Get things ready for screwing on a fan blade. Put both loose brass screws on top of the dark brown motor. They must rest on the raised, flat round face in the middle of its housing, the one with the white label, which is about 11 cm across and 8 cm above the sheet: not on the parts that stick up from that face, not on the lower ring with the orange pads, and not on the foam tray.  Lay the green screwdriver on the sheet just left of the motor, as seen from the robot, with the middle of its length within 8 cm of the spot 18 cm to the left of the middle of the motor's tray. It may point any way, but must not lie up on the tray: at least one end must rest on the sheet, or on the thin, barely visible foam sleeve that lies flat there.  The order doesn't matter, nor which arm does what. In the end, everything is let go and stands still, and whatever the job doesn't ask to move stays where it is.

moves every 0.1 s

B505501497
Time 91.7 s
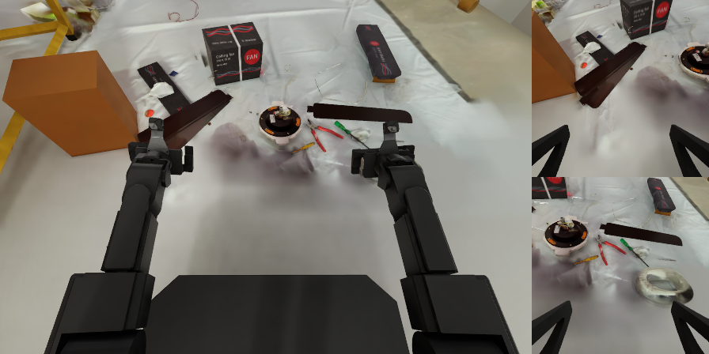C560 R579633351508556582599486500099e585607234 L439632352488553584599516504099e436607234

B510503496
B514504496
B518506495
B519506494
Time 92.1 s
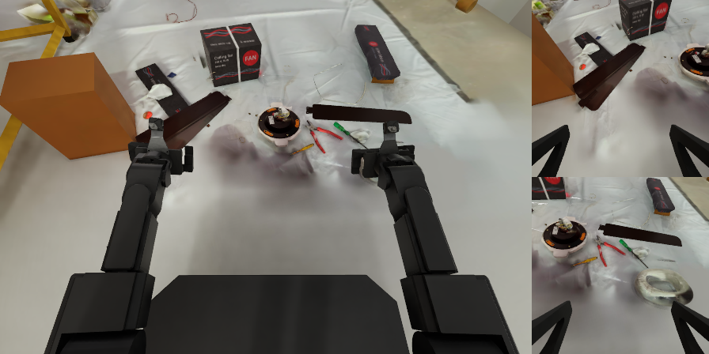C560 R579633351508556582599486500099e585607234 L439632352488553584599516504099e436607234

B519506494
B519506494
B519506495
B519507495
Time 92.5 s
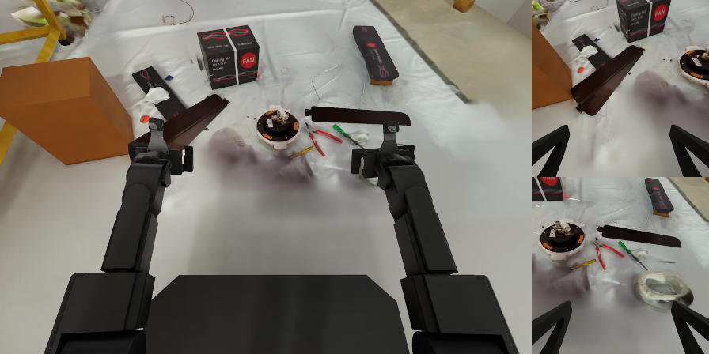C560 R579633351508556582599486500099e585607234 L439632352488553584599516504099e436607234

B520507495
B520507495
B520506494
B520506494
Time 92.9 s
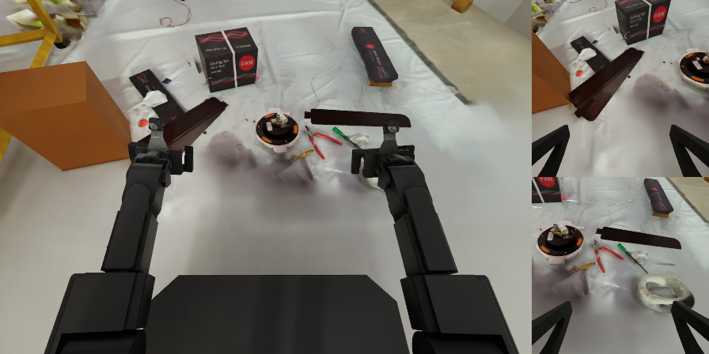C560 R579633351508556582599486500099e585607234 L439632352488553584599516504099e436607234

B519506494
B519506494
B519506494
B519506495
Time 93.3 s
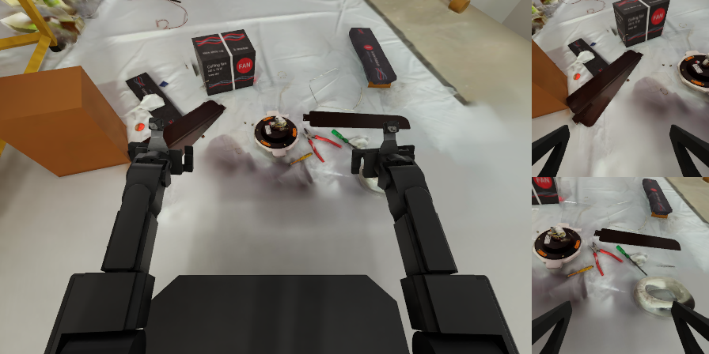C560 R579633351508556582599486500099e585607234 L439632352488553584599516504099e436607234

B519507495
B519507494
B519507494
B520506495
